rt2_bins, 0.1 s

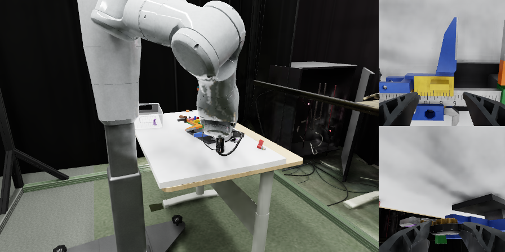R 373 -92 71, 48 66 -58, -80 60 2, 34. L 369 13 114, 1 2 -100, -20 98 2, 45. Camera -75 -883 422, 33 89 -32, 94 -35 0

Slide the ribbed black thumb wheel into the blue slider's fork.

0 128 128 128 128 128 128 255 128 128 120 129 130 128 108
